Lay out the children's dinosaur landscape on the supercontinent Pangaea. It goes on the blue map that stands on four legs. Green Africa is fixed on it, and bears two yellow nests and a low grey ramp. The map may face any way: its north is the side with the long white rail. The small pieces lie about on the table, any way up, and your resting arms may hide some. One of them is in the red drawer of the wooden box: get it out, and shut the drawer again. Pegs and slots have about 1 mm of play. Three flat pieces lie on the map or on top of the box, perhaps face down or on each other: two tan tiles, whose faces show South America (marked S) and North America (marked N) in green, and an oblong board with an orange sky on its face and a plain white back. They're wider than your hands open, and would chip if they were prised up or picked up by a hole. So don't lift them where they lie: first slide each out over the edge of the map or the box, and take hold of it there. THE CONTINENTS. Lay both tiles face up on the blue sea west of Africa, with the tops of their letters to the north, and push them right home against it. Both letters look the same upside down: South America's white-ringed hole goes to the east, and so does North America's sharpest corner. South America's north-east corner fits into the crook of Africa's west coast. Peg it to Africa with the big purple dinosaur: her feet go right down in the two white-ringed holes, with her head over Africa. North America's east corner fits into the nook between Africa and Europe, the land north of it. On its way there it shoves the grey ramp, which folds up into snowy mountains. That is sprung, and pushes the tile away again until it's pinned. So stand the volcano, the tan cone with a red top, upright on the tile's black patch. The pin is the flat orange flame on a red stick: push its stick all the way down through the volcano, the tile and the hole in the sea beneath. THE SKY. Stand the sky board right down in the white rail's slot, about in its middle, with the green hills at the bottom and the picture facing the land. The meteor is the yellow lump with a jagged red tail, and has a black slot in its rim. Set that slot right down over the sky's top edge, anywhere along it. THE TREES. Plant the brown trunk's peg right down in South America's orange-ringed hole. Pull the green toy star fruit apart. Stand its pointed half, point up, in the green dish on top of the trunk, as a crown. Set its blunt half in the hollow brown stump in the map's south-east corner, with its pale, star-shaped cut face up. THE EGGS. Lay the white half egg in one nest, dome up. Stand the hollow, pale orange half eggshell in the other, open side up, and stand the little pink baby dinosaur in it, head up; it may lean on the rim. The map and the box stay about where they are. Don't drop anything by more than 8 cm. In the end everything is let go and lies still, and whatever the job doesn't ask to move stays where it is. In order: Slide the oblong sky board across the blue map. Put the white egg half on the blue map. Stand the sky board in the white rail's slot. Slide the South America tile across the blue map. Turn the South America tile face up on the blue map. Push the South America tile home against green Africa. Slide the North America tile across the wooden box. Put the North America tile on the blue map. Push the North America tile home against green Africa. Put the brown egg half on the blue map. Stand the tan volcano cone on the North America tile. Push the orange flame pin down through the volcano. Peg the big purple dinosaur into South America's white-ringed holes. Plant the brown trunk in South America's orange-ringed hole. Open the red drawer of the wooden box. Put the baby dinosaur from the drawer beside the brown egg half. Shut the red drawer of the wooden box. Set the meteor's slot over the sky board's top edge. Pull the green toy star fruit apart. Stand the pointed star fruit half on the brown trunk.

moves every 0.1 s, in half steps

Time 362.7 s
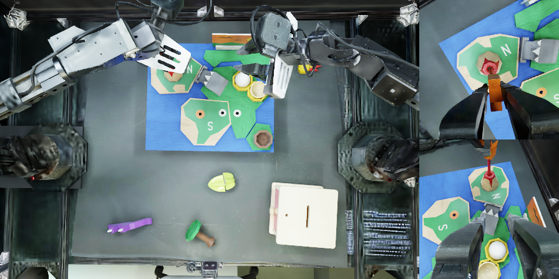C587 R510649299421560514518501598023 L472663304512596524591499459011

L499516501
L499518501
L499518501
L497518500
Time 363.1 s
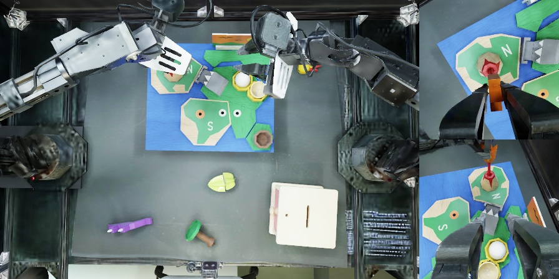C587 R510649299421560514518501598023 L472665304512596524591499459011

L496518501
L497520500
L497520500
L497520500
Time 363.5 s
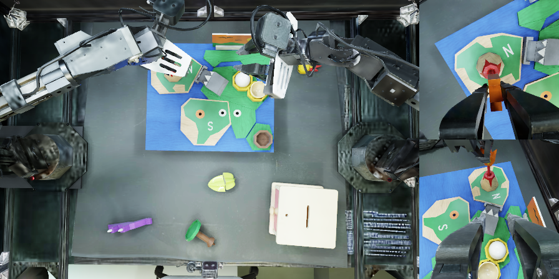C587 R510649299421560514518501598023 L471668304512596524591499459011

L497518500
L499518501
L499518501
L499514501
